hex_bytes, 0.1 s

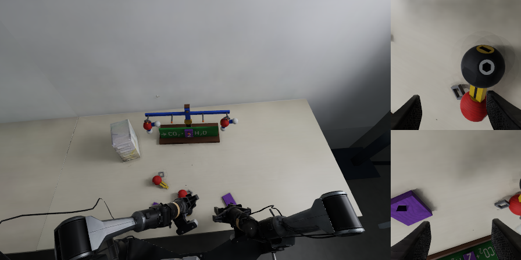R 91 912 214, -41 77 49, -91 -33 -25, 60. L -60 899 233, 33 86 39, -83 46 -32, 63. Camera 983, -2 83 56, 100 3 0

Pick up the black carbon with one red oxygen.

8008008007FC7FE7F864F8118118007E97FE8195AF
